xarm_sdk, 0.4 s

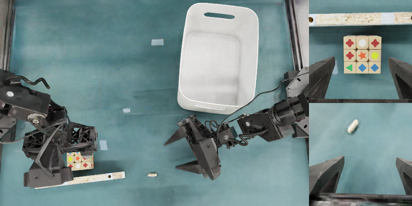R -135 -49 44, -30 82 -49, 88 43 19, 61. L -137 195 111, -39 -3 -92, -8 100 0, 61. Camera -169 -9 810, 22 1 -97, -2 -100 -1
right.set_servo_cartesian([-135.4, -49.4, 44.4, 159.3, -58.5, 134.1])
right.set_gripper_position(850)
left.set_servo_cartesian([-137.4, 195.0, 111.0, 180.0, -23.0, -175.2])
left.set_gripper_position(841)

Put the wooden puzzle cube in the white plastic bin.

right.set_servo_cartesian([-135.5, -49.1, 44.6, 159.2, -58.5, 134.2])
left.set_servo_cartesian([-133.2, 197.5, 86.5, 179.5, -22.5, -175.5])
